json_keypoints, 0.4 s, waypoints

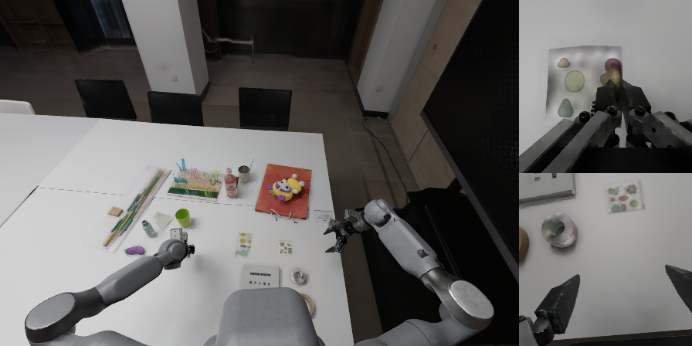R 491 -300 136, 5 50 -87, 99 -11 0, 88. L 515 341 56, 48 7 -87, 13 -99 -1, 8. Camera -48 10 1161, 69 -1 -72, -2 -100 0
{"right": {"points": [484.5, -359.4, 240.0, 437.5, -293.9, 136.1, 544.3, -306.0, 135.7]}, "left": {"points": [456.7, 332.2, 160.9, 516.5, 326.5, 56.0, 512.8, 354.7, 56.2]}}

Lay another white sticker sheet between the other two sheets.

{"right": {"points": [484.4, -359.5, 239.8, 437.0, -294.0, 136.0, 544.5, -306.3, 135.5]}, "left": {"points": [473.0, 290.6, 212.6, 531.2, 273.5, 108.6, 533.7, 293.3, 108.6]}}
